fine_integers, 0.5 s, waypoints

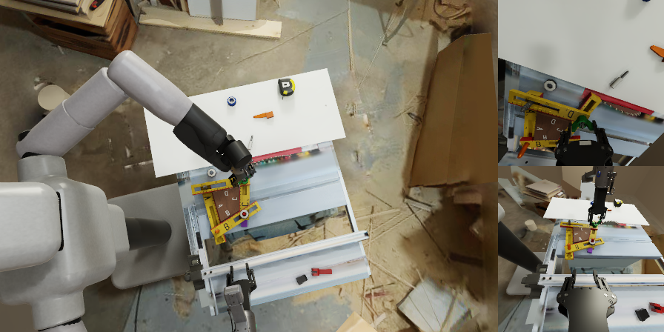R 401 -204 107, 7 79 -61, 100 -4 7, 41. L 479 79 52, 8 -17 -98, 93 36 1, 52. Camera 460 -84 1135, 4 18 -98, 97 -23 0
40065,-20430,10729,-17066,-16923,-9052,4109,47908,7863,5222,16817,24581,-1482,5212

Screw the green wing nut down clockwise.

40099,-20412,10773,-17111,-16943,-9099,4114,47906,7956,5258,19293,22893,-1815,5054
